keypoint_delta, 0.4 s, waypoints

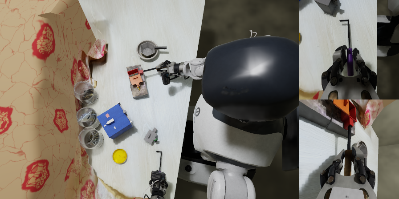R 52 1126 516, -87 45 20, -21 -71 67, 22. L 54 1171 -87, 11 67 73, 99 0 -15, 18. Camera 1206, 0 96 27, 100 0 0

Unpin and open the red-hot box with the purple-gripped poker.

R500500500495484515505516485 L502513499482500503518500498
